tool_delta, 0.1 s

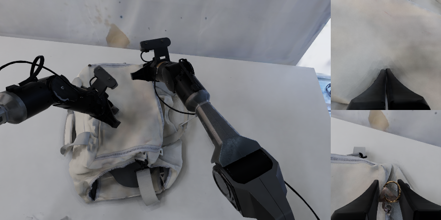R -47 503 484, -35 64 69, 92 10 37, 26. L -156 522 334, 35 87 34, 69 1 -72, 0. Camera 640, 0 84 54, 100 0 0

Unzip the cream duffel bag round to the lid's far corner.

R521473503503509486474 L490503506499497500500
